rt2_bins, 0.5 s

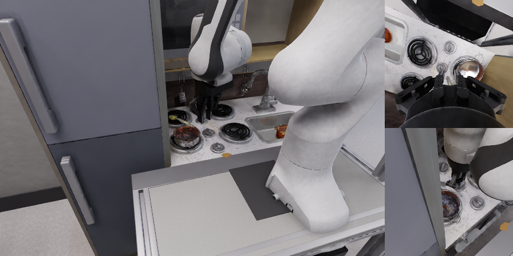R 335 132 169, 4 -3 -100, -38 92 -5, 28. Camera -308 359 588, 79 -22 -57, -27 -96 0

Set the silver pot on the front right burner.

0 128 136 120 129 128 129 170
